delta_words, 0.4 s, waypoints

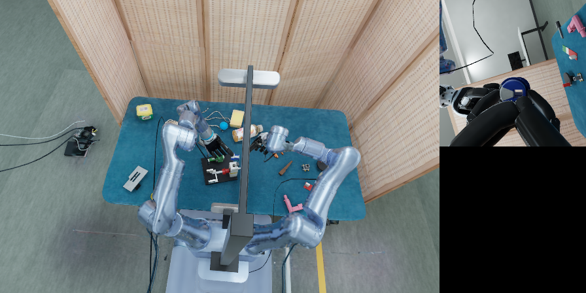R 142 965 501, -86 50 5, 38 59 71, 42, tips -33 96 116, -52 128 136, -52 87 95, -55 85 65, -70 83 53. L 73 1006 494, 94 2 -35, 8 96 28, 35, tips 22 99 118, 45 123 139, 38 76 82, 48 74 63, 62 70 51. Camera 1297, 2 88 47, 100 -2 0

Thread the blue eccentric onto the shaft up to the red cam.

R left 23 up 13 near 4 tipaway 13 ccw 21 tipright 19 open 6t500500500i500499500 L right 0 close 35t500500500i500500500l500500500
